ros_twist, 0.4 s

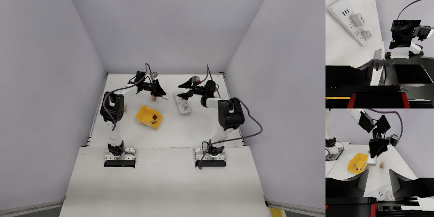R 382 -100 223, 16 99 3, 98 -17 10, 69. L 379 12 193, 3 -96 -29, -19 -29 94, 29. Camera -184 18 974, 49 0 -87, 0 -100 0

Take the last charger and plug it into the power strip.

right_twist: {linear: {x: -0.002, y: 0.001, z: 0.001}, angular: {x: 0.00, y: 0.00, z: 0.02}}
right_gripper: {position: 0.070}
left_twist: {linear: {x: 0.028, y: -0.026, z: 0.012}, angular: {x: -0.29, y: 0.15, z: 0.08}}
left_gripper: {position: 0.000}
